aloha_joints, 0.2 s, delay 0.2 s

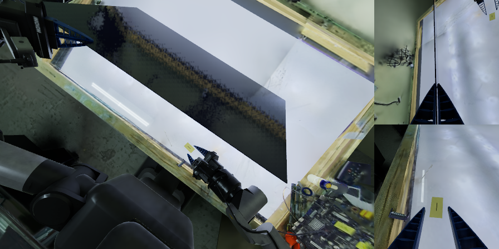R joints -46 -78 57 -138 89 -29 60, 240 -1 27, 3 82 -58, 100 -4 0, 41. L joints 80 101 104 -76 -26 -85 21, 357 387 335, 50 -65 -58, -76 -1 -65, 3. Camera 351 18 714, -5 10 -99, 58 -80 -11
[1.389, 1.765, 1.815, -1.331, -0.447, -1.487, 0.374, 0.03, -0.799, -1.353, 1.001, -2.401, 1.556, -0.514, 1.054, 0.40]

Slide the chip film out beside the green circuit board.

[1.389, 1.765, 1.815, -1.331, -0.447, -1.487, 0.374, 0.00, -0.815, -1.325, 1.009, -2.394, 1.588, -0.525, 1.090, 0.39]
